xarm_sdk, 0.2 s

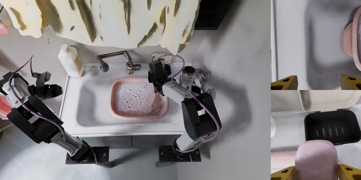R 417 -140 111, 73 -9 -68, -8 -100 5, 43. L 284 381 152, 39 -44 -81, 1 -88 48, 46. Camera -106 3 907, 47 -2 -88, -2 -100 1
right.set_servo_cartesian([417.1, -139.6, 111.0, 176.1, -47.1, -1.7])
right.set_gripper_position(391)
left.set_servo_cartesian([284.1, 381.4, 152.4, 149.4, -19.9, 11.9])
left.set_gripper_position(414)

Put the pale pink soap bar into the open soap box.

right.set_servo_cartesian([424.7, -151.4, 100.2, 176.1, -47.2, 0.3])
right.set_gripper_position(328)
left.set_servo_cartesian([284.0, 381.4, 152.4, 149.4, -19.9, 11.9])
left.set_gripper_position(404)
